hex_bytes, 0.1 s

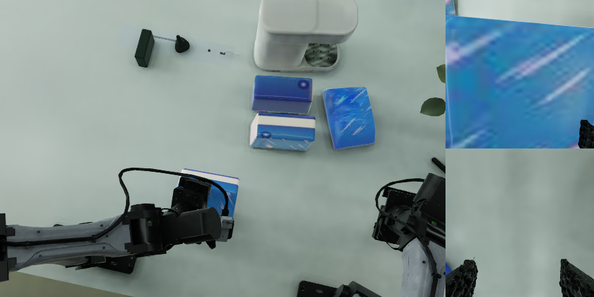R 351 1004 87, 2 96 27, -24 26 -94, 63. L -45 995 106, 34 85 41, -17 49 -86, 87. Camera 1072, 0 98 22, 100 0 0

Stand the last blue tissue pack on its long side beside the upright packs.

8008008008008008005628038147E088B7FD80B148
